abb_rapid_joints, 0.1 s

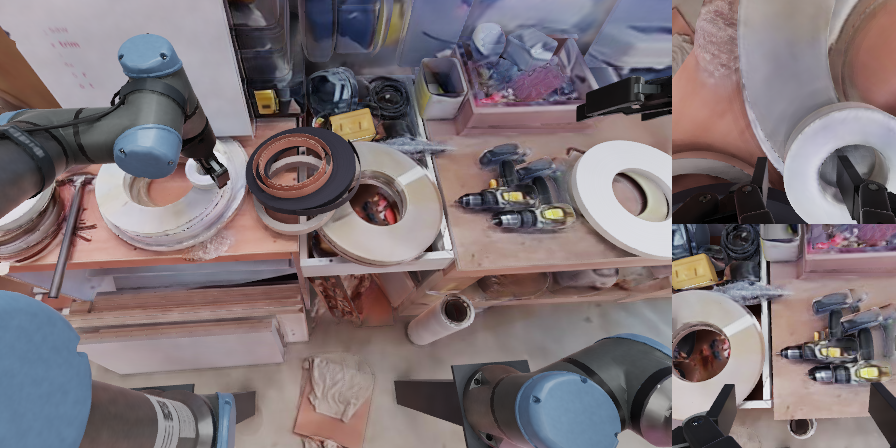R joints -73 -55 -112 -76 82 16, 377 -406 411, 46 0 -89, -2 -100 -1, 87. L joints -89 -98 -114 -58 90 -130, 495 224 112, -1 0 -100, 76 65 -1, 48. Camera 73 3 762, 41 -6 -91, -7 -100 3
T_ROB_R: MoveAbsJ [-73.2,-54.7,-112.4,-76.2,82.3,15.6], vmax, fine, tool0;
T_ROB_R: g_MoveTo 87.4;
T_ROB_L: MoveAbsJ [-88.7,-98.1,-114.2,-58.0,90.0,-129.6], vmax, fine, tool0;
T_ROB_L: g_MoveTo 48.2;

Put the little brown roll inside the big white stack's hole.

T_ROB_L: MoveAbsJ [-87.8,-96.1,-112.0,-62.2,90.0,-128.7], vmax, fine, tool0;
